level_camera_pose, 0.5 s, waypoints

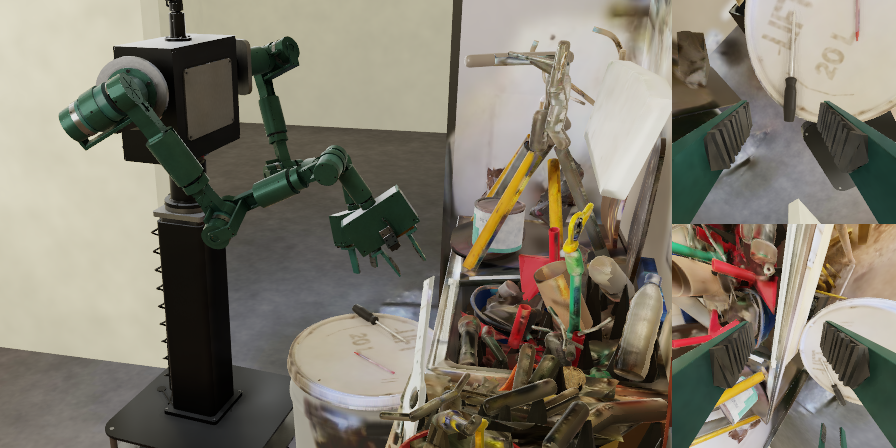R 165 659 1555, 56 83 0, -83 56 -2, 58. L 83 837 1951, 19 97 -18, -79 4 -61, 57. Camera 803, 0 34 94, 100 0 0
R541665639556583500417556498058 L521709738519597482421504439057

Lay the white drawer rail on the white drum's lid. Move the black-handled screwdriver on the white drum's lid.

R554674644561579498422560516056 L523723734512598486418502443056
